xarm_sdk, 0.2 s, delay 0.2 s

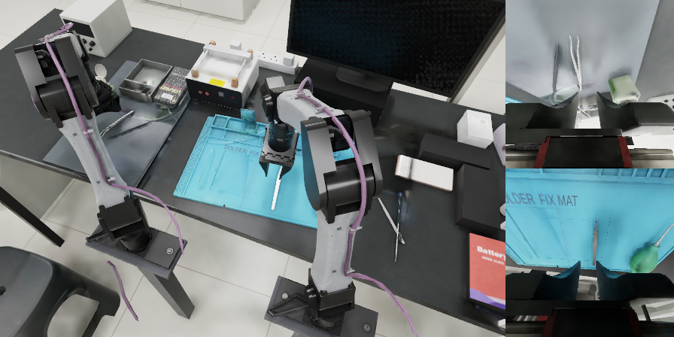R 274 -20 65, 11 7 -99, 15 -99 -5, 32. L 326 510 63, 7 6 -100, 28 96 7, 37. Camera -199 -146 783, 53 21 -82, 36 -93 0
right.set_servo_cartesian([274.2, -19.9, 65.3, -177.0, -6.6, 8.0])
right.set_gripper_position(310)
left.set_servo_cartesian([325.8, 509.8, 63.1, 175.8, 2.7, 163.6])
left.set_gripper_position(358)

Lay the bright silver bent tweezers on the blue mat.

right.set_servo_cartesian([279.7, -84.8, 86.6, -176.7, -4.4, -20.2])
right.set_gripper_position(314)
left.set_servo_cartesian([310.2, 492.6, 21.9, 181.1, -0.1, 162.7])
left.set_gripper_position(352)
